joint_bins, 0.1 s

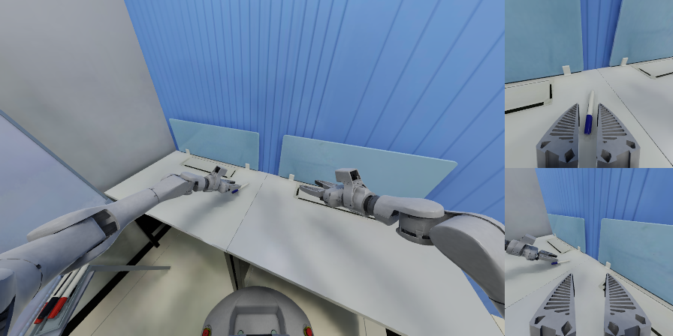R joints -78 -37 25 -145 48 -54 5, 520 -231 230, 82 34 -46, 38 -92 0, 75. L joints 10 44 56 -75 -48 23 -18, 716 117 55, 60 -53 -60, -66 -75 1, 44. Base. Camera 54 23 664, 81 -1 -59, -1 -100 0

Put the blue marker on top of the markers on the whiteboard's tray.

128 128 128 128 128 128 128 162 126 124 130 135 131 126 127 75 128 128 128
